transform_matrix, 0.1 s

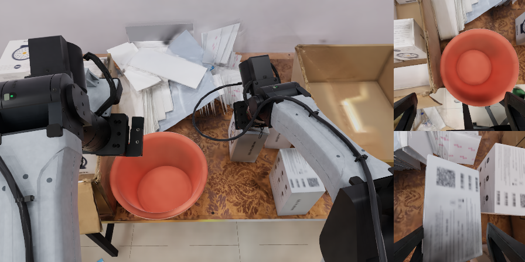R 440 -111 186, 56 -14 -82, -1 -99 16, 67. L 274 209 314, 46 -2 -89, -3 -100 1, 98. Camera -9 51 720, 60 -1 -80, -1 -100 0
right matrix: 0.829 -0.012 0.560 0.440 0.082 -0.986 -0.143 -0.111 0.554 0.164 -0.816 0.186; gripper: 0.067
left matrix: 0.888 -0.026 0.458 0.274 -0.020 -1.000 -0.018 0.209 0.459 0.007 -0.889 0.314; gripper: 0.098

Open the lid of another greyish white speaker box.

right matrix: 0.788 -0.021 0.615 0.436 0.113 -0.978 -0.178 -0.135 0.605 0.210 -0.768 0.215; gripper: 0.049
left matrix: 0.888 -0.026 0.459 0.275 -0.020 -1.000 -0.018 0.209 0.459 0.007 -0.888 0.315
